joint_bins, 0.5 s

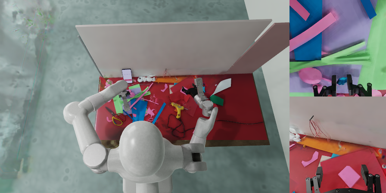R joints -6 12 24 -118 -14 55 52, 458 -316 198, 78 23 -58, 27 -96 -2, 71. L joints -73 27 106 -72 26 -22 -58, 464 160 25, 10 2 -99, -26 97 0, 19. Camera 35 -7 1337, 30 0 -95, -3 -100 -1

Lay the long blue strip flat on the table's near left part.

128 128 128 128 128 128 128 255 129 129 128 129 129 128 130 124
